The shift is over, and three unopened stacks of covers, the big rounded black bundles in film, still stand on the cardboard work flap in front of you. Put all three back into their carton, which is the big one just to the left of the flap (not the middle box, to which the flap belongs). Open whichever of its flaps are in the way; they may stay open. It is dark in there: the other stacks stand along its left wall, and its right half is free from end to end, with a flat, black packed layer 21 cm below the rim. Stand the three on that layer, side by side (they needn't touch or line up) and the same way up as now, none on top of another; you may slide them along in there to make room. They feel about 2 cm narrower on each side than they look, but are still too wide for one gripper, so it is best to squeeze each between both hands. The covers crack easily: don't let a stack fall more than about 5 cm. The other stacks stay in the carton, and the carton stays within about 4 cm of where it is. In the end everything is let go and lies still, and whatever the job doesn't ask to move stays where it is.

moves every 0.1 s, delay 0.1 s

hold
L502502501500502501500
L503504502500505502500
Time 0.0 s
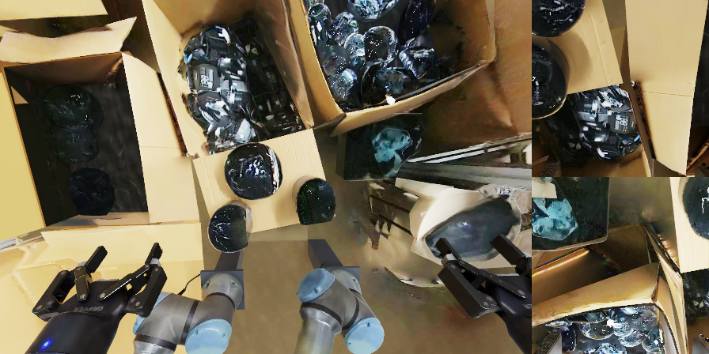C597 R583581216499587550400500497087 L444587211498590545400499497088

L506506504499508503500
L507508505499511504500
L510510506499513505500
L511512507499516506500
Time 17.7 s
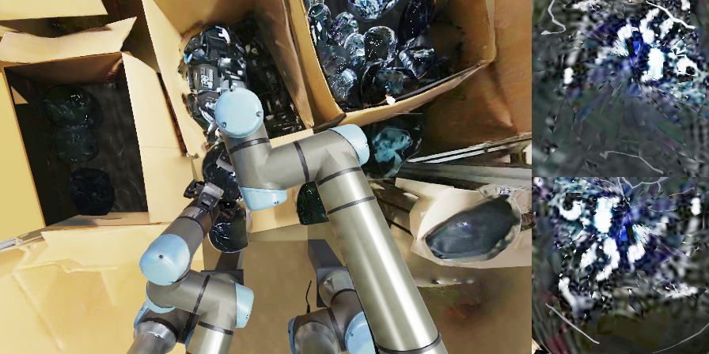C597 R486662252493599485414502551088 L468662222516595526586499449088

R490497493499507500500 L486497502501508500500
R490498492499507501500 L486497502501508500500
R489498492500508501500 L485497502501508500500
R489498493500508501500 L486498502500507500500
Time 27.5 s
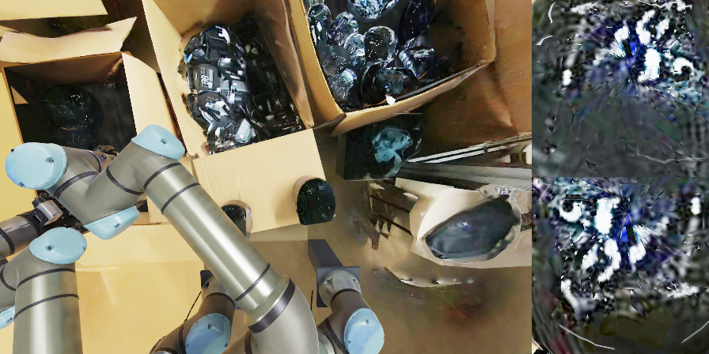C597 R401662234488599488440502580088 L373662213524595519560500420088

R482500496 L487502500
R482502496500501500500 L487504499
R481503496 L486505499
R481503495 L486505499
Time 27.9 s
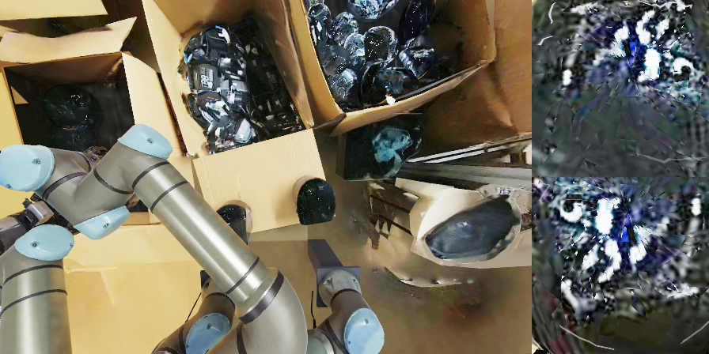C597 R395663233488599489441502580088 L367663212525595519560500420088

R481503496 L487505500
R482503495 L487505500
R481503495 L487505499500501500500
R482502495 L487504499
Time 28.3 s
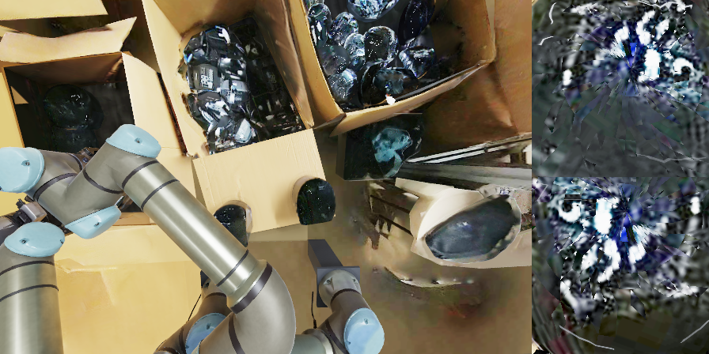C597 R390665233489599489441502581088 L361664212525595519560500420088

R483505496 L488507500
R485507496 L490509500
R485509496 L490512500
R484509496 L490511500
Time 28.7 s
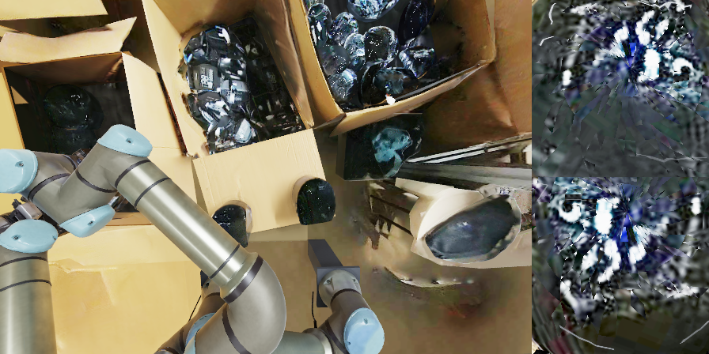C597 R384668232489599489441502581088 L356667211525595519560500420088

R484509496 L489511500
R484509495 L489511500
R485509495 L489512500
R486508496 L491511500
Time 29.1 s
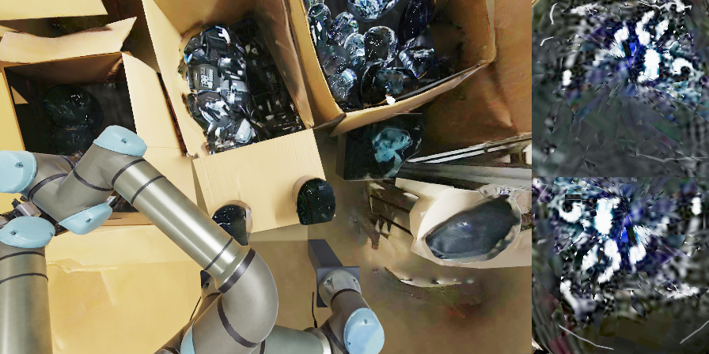C597 R380671231489599489441502581088 L352671211525595519560500420088

R488509496 L493512500
R490511496 L495513500
R490513496 L496516501
R490513497 L495516501
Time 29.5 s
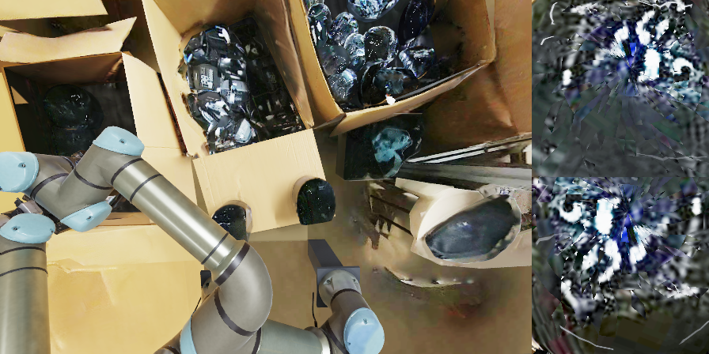C597 R377675231489599489441503581088 L349675210525595519560500420088

R490514497 L495516501
R490514496 L496516501
R491514497 L496515501
R491512497 L496514501500501500500
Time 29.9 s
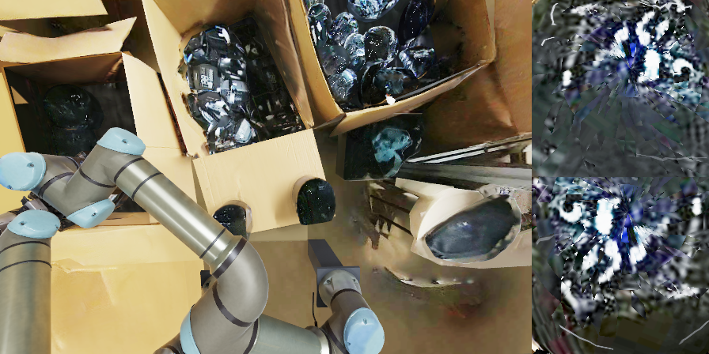C597 R375681230489599489441503581088 L346681210525595519560500420088

R493512497 L497515501
R494513497 L499516501
R495514497 L501517501
R496516497 L501518501
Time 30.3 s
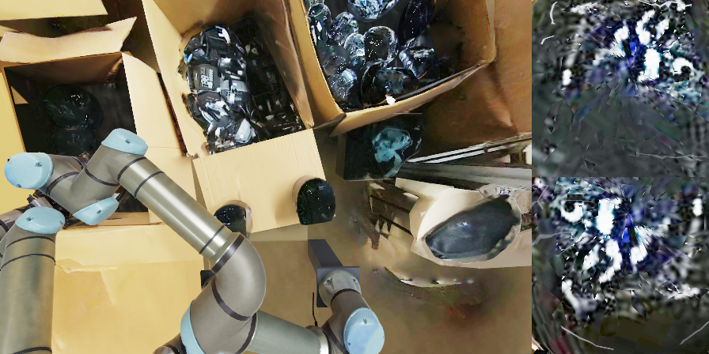C597 R373686230489599489441502581088 L345686210525595519559500419088

R496516497 L501518501
R496516496 L501518500
R496516497 L502517500
R496515497 L502517500
